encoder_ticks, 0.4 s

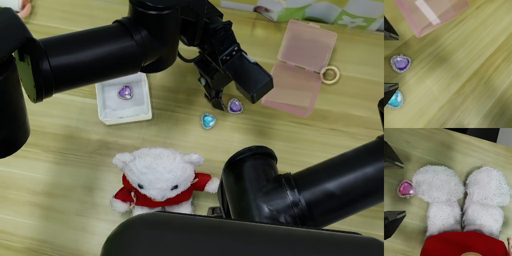R joints -56 -19 116 -122 -70 70 -30, 99 -25 53, -3 15 -99, 97 26 1, 57. L joints -52 17 -89 -66 -4 -1 -64, 367 -24 56, -30 -32 -90, -71 70 -1, 57. Camera 157 29 920, 15 2 -99, 12 -99 0
1413,1832,3364,654,1253,2839,1711,57,1456,2243,1030,1294,2003,2037,1322,57

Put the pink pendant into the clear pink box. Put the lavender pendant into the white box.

1429,1850,3399,703,1303,2802,1742,57,1477,2209,1016,1355,1990,2011,1346,58
